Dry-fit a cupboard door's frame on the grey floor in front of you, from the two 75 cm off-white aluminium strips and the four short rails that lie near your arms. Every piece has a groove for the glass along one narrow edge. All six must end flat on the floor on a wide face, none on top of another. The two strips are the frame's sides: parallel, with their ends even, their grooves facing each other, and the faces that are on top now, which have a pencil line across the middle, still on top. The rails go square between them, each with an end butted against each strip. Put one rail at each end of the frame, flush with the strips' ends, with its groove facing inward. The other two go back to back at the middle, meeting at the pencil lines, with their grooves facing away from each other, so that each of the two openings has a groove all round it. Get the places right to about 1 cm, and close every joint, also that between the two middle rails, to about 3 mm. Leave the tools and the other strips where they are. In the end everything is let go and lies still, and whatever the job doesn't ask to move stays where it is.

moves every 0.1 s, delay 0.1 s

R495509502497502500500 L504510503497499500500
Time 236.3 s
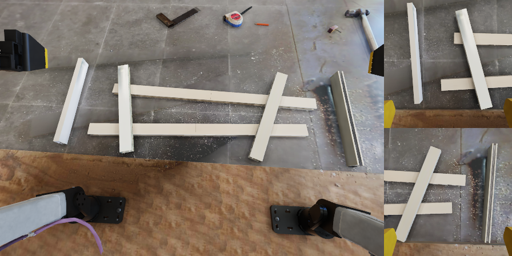C568 R590562304502587550600498498093 L413564312502588547600500494093

R490518505495504500500 L508521505495497500500
R485528508492506501494 L512533509491496500493
R485533511490510501494 L514539512490493500493
R487535512490512500500 L513540515490492501500
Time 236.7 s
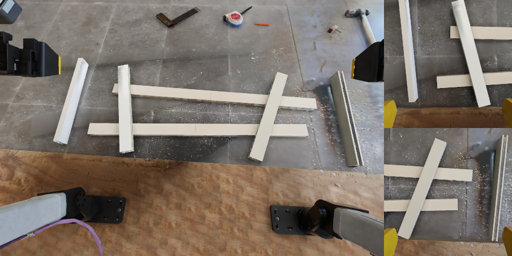C568 R585570305501591542600500498088 L418573313503592539600500494087

R486535513490513500494 L512540515491490501495
R486535512491514500494 L511539515491490501495
R486535512491514500500 L511540515491490501500
R492525509494512499500 L507529511494491501500
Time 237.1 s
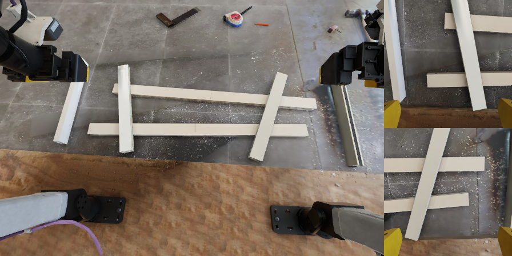C568 R579580308502595532599501490083 L422585316501596529600500499083

R491525509493512499495 L508529511494491500495
R489528509492512499495 L510531511493491500495
R485535510490512500500 L513539512490492500500
R489529506492509500500 L510533508492493501500
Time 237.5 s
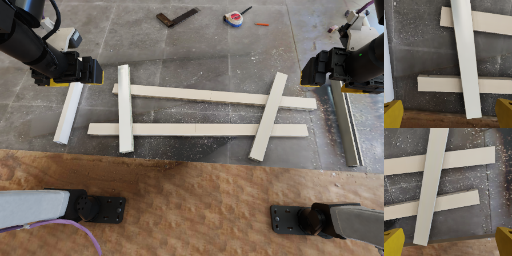C568 R575589311503597523598501481078 L426594320500598521600499505078

R489528506492510500495 L510532507492493501494
R487529507492510501495 L511532507492492500494
R483536508490511502500 L514539510490492500500
R487529505491509501500 L510532506491493500500
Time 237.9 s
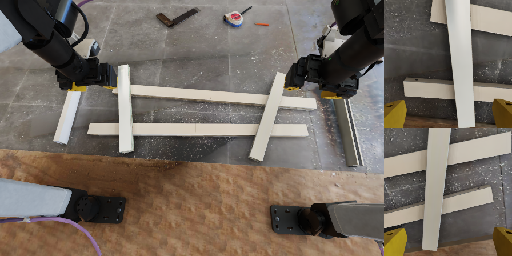C568 R570598314503599514596501473074 L430605323499599512600500509073

R486530504491509502500 L509529505492494500500
R484529503492508503495 L509525504493494499500
R483532503492508504500 L511527504492494499500
R486525501493506503500 L509521502493495499500
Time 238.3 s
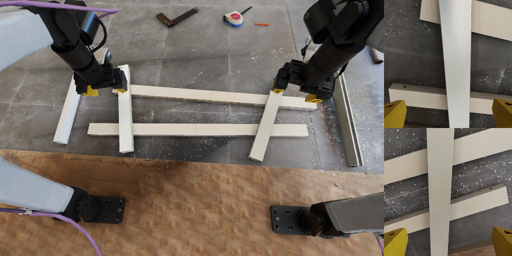C568 R566609317503600506594500465070 L433616325499600504599501514073

R489522499494505503500 L507514502496496499500
R491519498495503502500 L505507501498497499500
R492520496495503502500 L505507501498498499500
R493520495495502501500 L505509499496498499500
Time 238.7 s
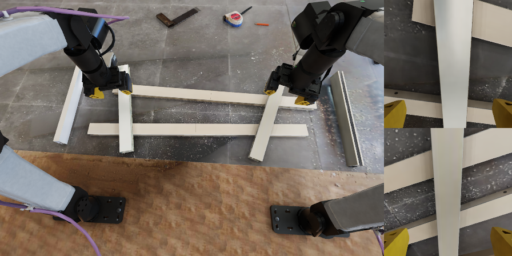C568 R564614318501600504592501462070 L434619327498600503599501517073

R493518495495502501500 L505510498496498499500
R494513495496501501500 L505507497496498499500
R495512495496501501500 L505504497497499499500
R496513494496501501500 L504504496497499499500
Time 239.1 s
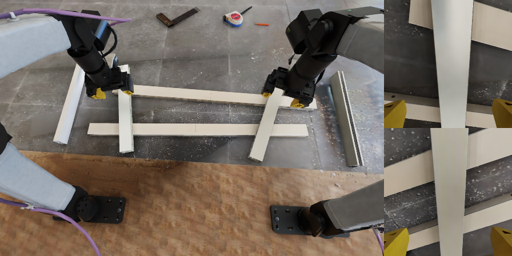C568 R564617319501600504592501461070 L434621327498600502599501517073

R496514493496501501500 L504504496497499499500
R496516493496500501500 L503504495496499499500
R496512493496500501500 L503504495496499499500
R496509494496500501500 L503504495496499499500
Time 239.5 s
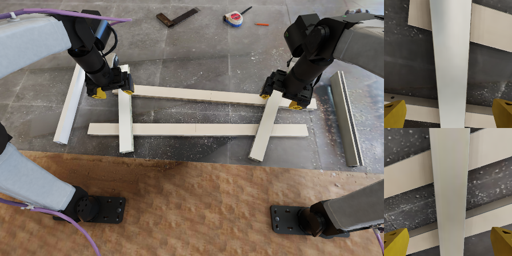C568 R564620318500600504592501460070 L434621328498600502599501517073

R496507494496500500500 L503504494496499499500
R497506493495500500500 L503504494496499499500
R497506493495500500500 L503504494496499499500
R497506493495500500500 L503504495496499499500
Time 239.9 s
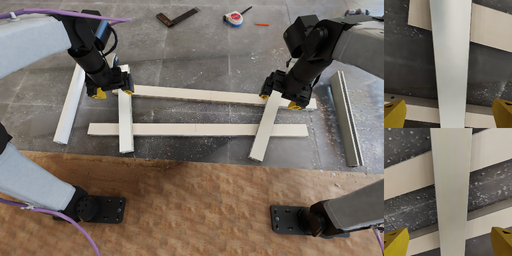C568 R564620319500600504592502460070 L434621328498600502599501517073

R497505493496500500500 L503504494496499499500
R497505493496500500500 L503503495496499499500
R497505493496500500500 L503502495497499499500
R497505493496500500500 L503502495497499499500
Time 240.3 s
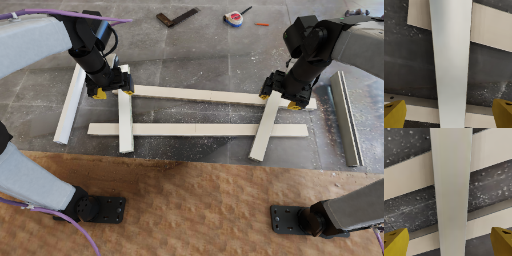C568 R563620319500600504592502460070 L434621327498600502598501517073

R497505492495500500500 L503502495497499499500
R497505492495500500500 L503502495497499499500
R498504492496500500500 L503502495497499499500
R498503493496501500500 L502502495497499499500
R498503493496501500500 L501501495497500499500
R498503493496500500500 L500501496
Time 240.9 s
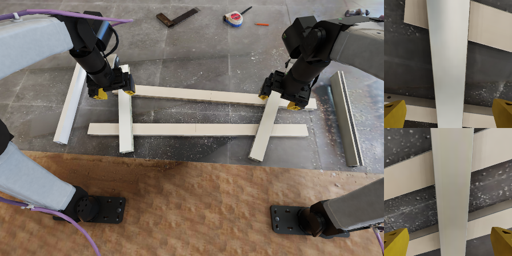C568 R563621319500600504592501460070 L435621327499600501598500518073

R498503493496500500500 L499500496
R498503493496500500500 L499500496
R498503493496500500500 L499500496
R498503493496500500500 L499500496
R498503493496500500500 L499500496
R498503493496500500500 L499500496
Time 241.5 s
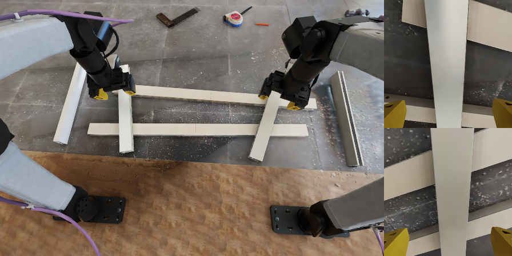C568 R563621319500600503592501460070 L435622327500600501598500518073

R499502493497500500500 L499500496
R500501494497500500500 L499499496
R501500495 L499499497
R501500495
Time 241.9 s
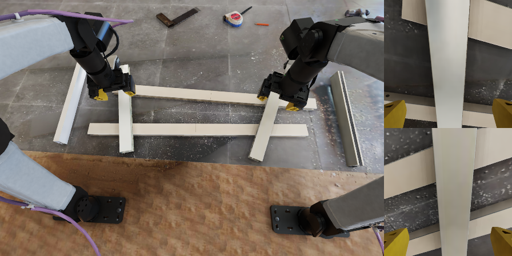C568 R562622318500600502592501460070 L435622326500600499598500518073

R501500495
R501500496
R501500496
R501500496
R501500496
R502508496 L500508501
R502517496 L500516502
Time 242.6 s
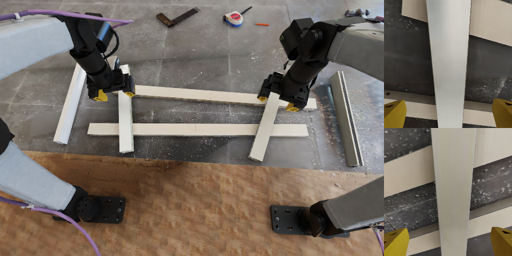C568 R563622318500600501592501460070 L435622326500600499598501518073

R502527497 L500527502
R502533503 L501536502
R501529509504500501500 L501535503
R500524512506500501500 L501529506503500500500
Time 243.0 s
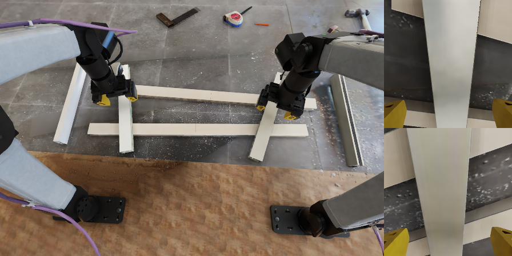C568 R563631313501600494592497461070 L435630324499600495598502518073

R500518514507500501500 L502522508504500500500
R500515514506500501500 L502518508505500500500
R501510513505500501500 L501514506504500500500
R501505511505500501500 L501510504503500500500
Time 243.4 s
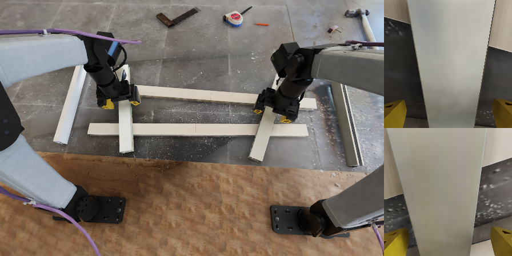C568 R563636314501600496592498460070 L435635325499600497598501518073

R501502509505500501460 L501507504503500500460
R501501508504500501460 L501506503502500500460
R501500508504500501470 L501505502502500500467
R502500508504500500481 L500505501501500500481
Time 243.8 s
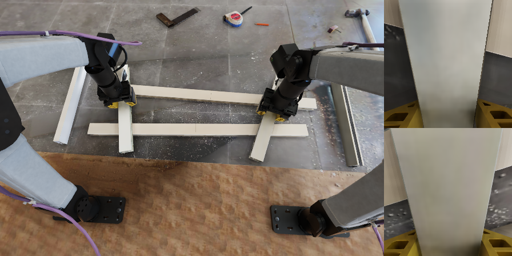C568 R563637315500600497592499460040 L435635326500600498598501518040

R502500508504500500481 L500505501501500500481
R502500508504500500481 L500505501501500500481
R502500508504500500490 L500505501
R502500508504500500490 L500505501
R502492508504500500490 L500498501
R501485506503500500490 L500490501
R500469506 L500474501
R500452507504500501490 L500458501
R500436507503500501490 L500441502
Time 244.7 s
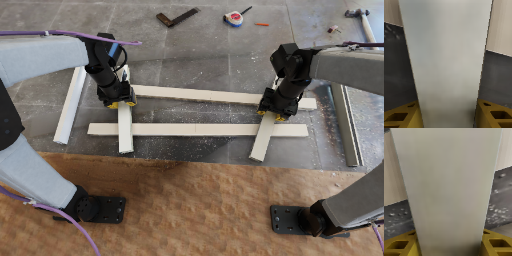C568 R563635316500600497592499460040 L435634325500600496598501518040

R501426502 L500429502
R514433497 L488433500503500500490
R528446491500498500490 L475442497
R529463487 L475459494
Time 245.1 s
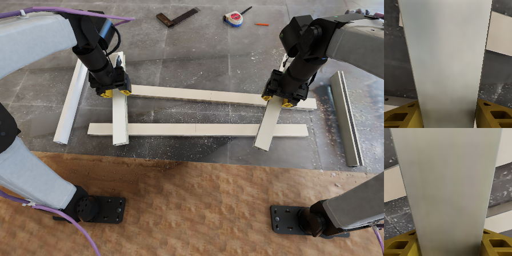C568 R564619320499600501592502460040 L434619329500600499598500518040

R535475489498497499490 L466473495500502501490
R537482493500495500490 L463482497501504501490
R543484496502494500490 L457485501502505500490
R533484497502495500490 L467485502503505500490
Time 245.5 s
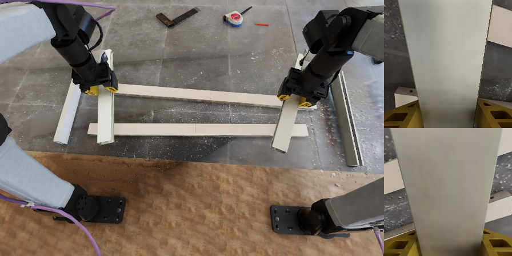C568 R574618318499600498592500460040 L425618328500600496598501519040

R531486497502493500490 L468487503503505501490
R533488497502493500490 L467490505503506501490
R541490498502493500490 L459492507503506501490
R533490498502495499490 L466492507503504501490
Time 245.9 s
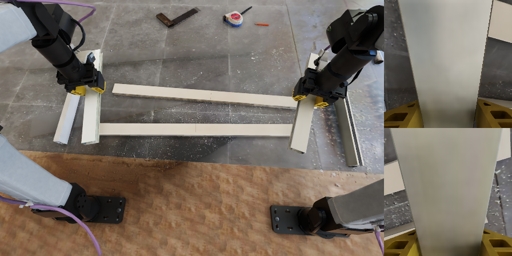C568 R587618317499600498593501462040 L413618328500600496598500517040

R532492500502494499490 L466494509503505501490
R534494502502493499490 L465495510503506501490
R542496503502493499490 L457496512503506501490
R536496504502495499490 L465494510503504501490
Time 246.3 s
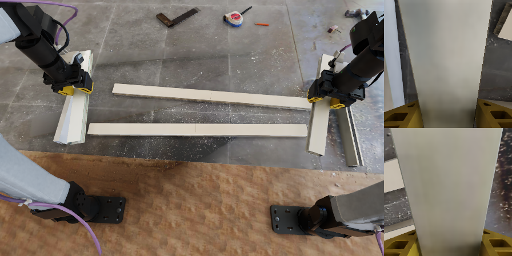C568 R596618316498600498594501465040 L404619329501600496599500516040

R535496506503494499490 L465495509503504501490
R537496508503493499490 L465495510503505502490
R545496509504493499490 L458496511503506502490
R537495508503495498490 L465495508503504502490
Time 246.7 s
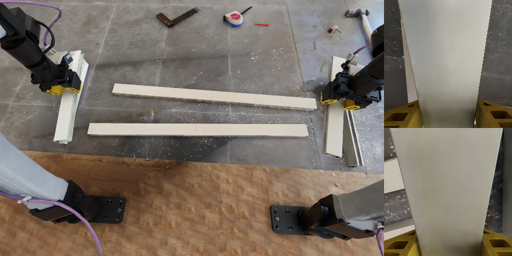C568 R609620316498600497595501467040 L391621331501600496599499514040

R536496506503494498490 L464495507503504502490
R538496507503493498490 L463494508503505502490
R545497507503493498490 L455496510503505502490
R537496505502495498490 L464495506502504501490
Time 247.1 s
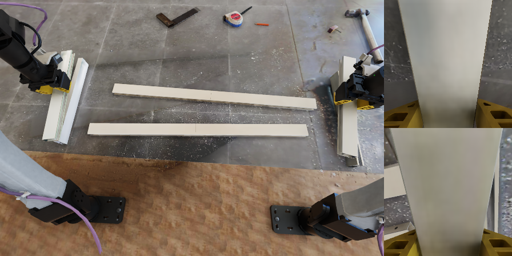C568 R618621316498600498595502470040 L382623333501600498599499513040

R537496503502495499490 L467496503501504501490
R538496504502494499490 L469497503500505501490
R545497504501494499490 L463499504500505501490
R535496500500495499490 L470498501500504501490
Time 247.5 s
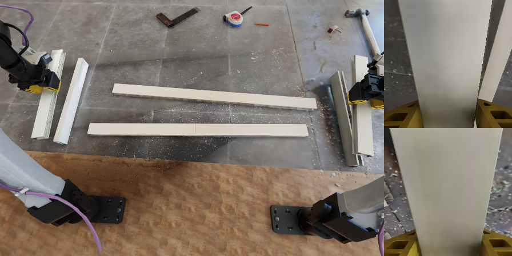C568 R630623318499600500596501473040 L371625335500600499599500511040

R533498497499495499490 L478502497499503500490
R531498496499494500490 L486505497499503500490
R535499498499494500490 L488508500500503501490
R529499495499496500490 L487505501
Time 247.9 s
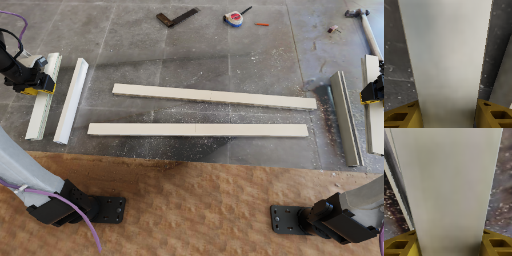C568 R642625319500600502597501476040 L365629334502600497600499509040

R520503493498496501490 L488503502502502502490
R512505494498496501490 L490503502
R511506497498497500490 L492503502
R511506498 L494505500
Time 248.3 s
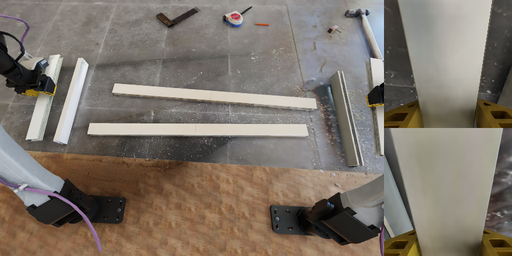C568 R647628318499600500597501477040 L364631335501600498600499508040

R513503499 L495506499
R512499501 L495504498
R512499502502498498490 L495502498
R511500503502498498490 L495500498
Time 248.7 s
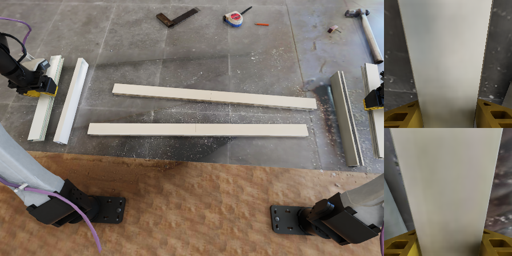C568 R647631317497600498598503478040 L363633336501600499600499508040

R511502502502499498490 L495499498
R509505501 L495499498
R508504501 L495499498
R507503499 L495499498
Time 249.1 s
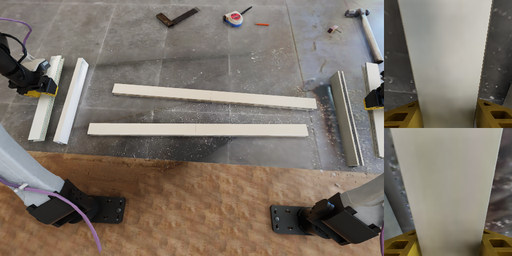C568 R649632318499600500598501479040 L363633336501600499600499508040

R505503497 L495499498
R504502497 L495499498
R504502496 L496498498
R504502496 L497499499
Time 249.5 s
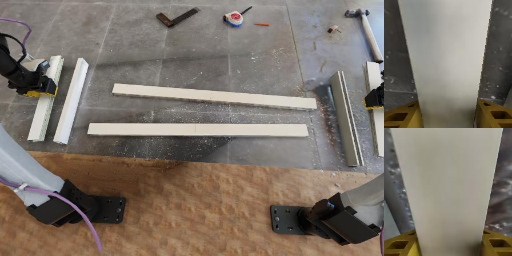C568 R649632318499600501598501479040 L363633335501600499600499508040

R504502496 L498499499
R504502496 L499499500
R504502496 L499499500
R504502497 L499499500
R502501498 L499499500
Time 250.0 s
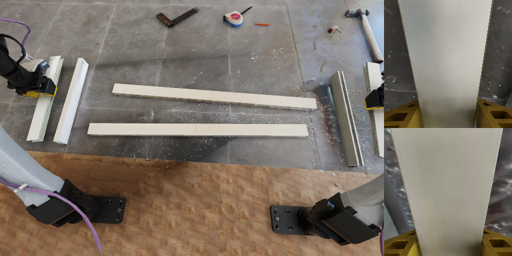C568 R650633317499600500598501479040 L363633335501600499600499508040

hold
hold
L499499500
L499499500
L499499500
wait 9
R499502498 L500502498
R497505495500499499490 L501506497
R496508493500498499490 L502509496
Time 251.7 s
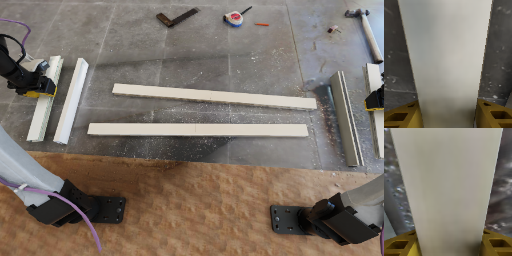C568 R650634317498600500598502479040 L363633335501600499600500507040

R495509492 L502510495
R499504497502498498490 L501508497
R503501501503499497490 L500507499
R505499503504499496490 L499506500
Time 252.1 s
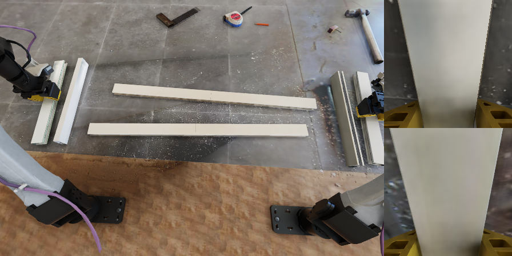C568 R647639314496600497598504481040 L363637334501600498600499507040

R504501502503500497490 L499506501
R503503501503500497490 L499507501
R503503501502500497490 L499508500
R502502501502500498490 L500507499
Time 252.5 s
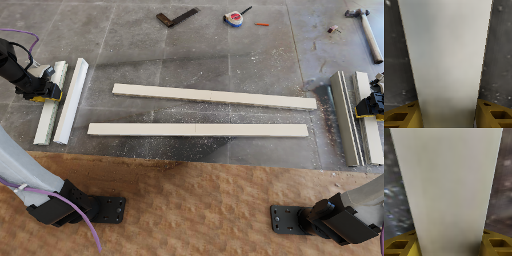C568 R648641315497600498598503481040 L363639334500600499600500507040

R502501499 L501506498
R501501499501500498525 L501505498499500499525
R501501499501500498525 L501505498499500499525
R501501499501500499519 L501504498500500499519
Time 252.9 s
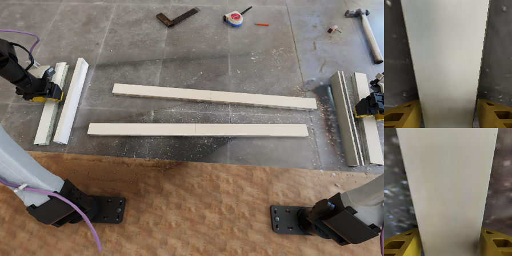C568 R648641315498600499598502481054 L363639334500600499600500507054

R500501498 L501504499
R500501498 L501504498
R500501498 L501504498
R500501498 L502505497
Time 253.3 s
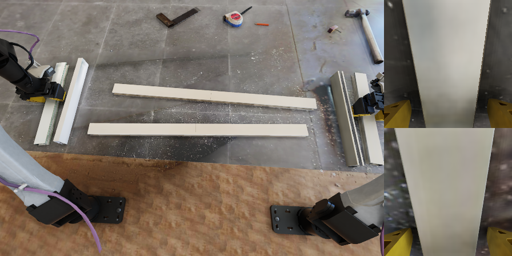C568 R648641315498600499598502481063 L363639334500600500600501507064

R500501498 L502504497
R500491498 L502493497
R500481498 L502482497
R500467498 L502467497
R500453498 L501453498
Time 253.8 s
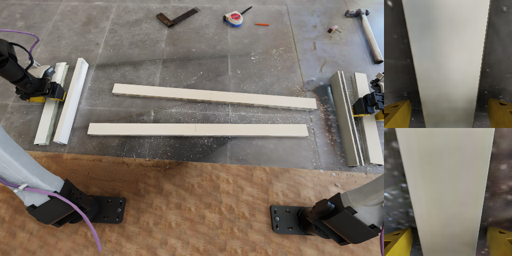C568 R648640315498600499598502482063 L363638334500600499600500507064

R496436501501504499500 L512441496500503500500
R490425502501507498500 L525436490500507499500
R480439501500512499500 L540448485500512499500
R471459500499516500500 L549461486501515500500
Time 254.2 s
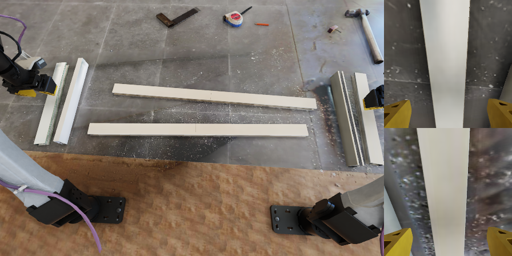C568 R649625316500600502597500477063 L365625333499600500600501504064

R465477500498518501500 L555478485501518499500
R469487500498514502500 L542490488500514499500
R471490499498515502500 L536493493502513499500
R473489500499517501500 L537492496504513500500
